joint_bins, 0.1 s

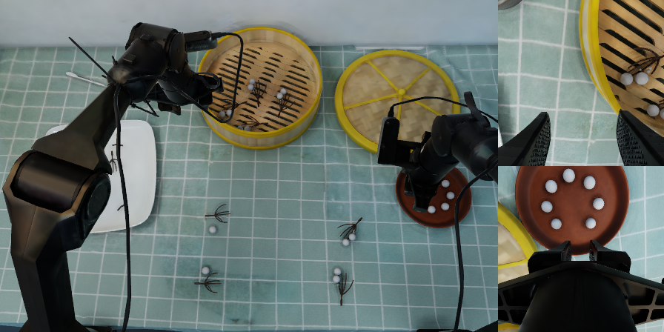R joints 3 100 -53 0 46 -72, 291 -277 52, 1 0 -100, -97 25 -1, 23. L joints -18 121 -100 -4 64 -23, 433 137 105, 13 -6 -99, 10 -99 8, 46. Camera -1 0 855, 38 3 -92, 1 -100 -3

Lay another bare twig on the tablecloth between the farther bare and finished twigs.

128 128 128 128 128 128 58 138 124 140 129 125 136 139
